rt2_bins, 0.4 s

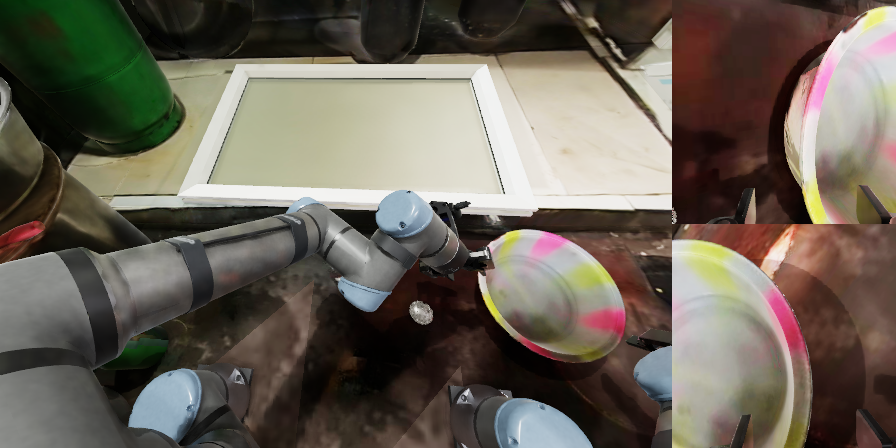R 145 -558 171, 38 -2 -92, -73 -62 -29, 65. L 291 -254 165, 0 -61 -79, 0 -79 61, 65. Camera 74 0 754, 49 7 -87, 7 -100 -4

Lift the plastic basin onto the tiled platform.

0 128 128 128 128 128 128 68 128 129 128 128 128 128 68
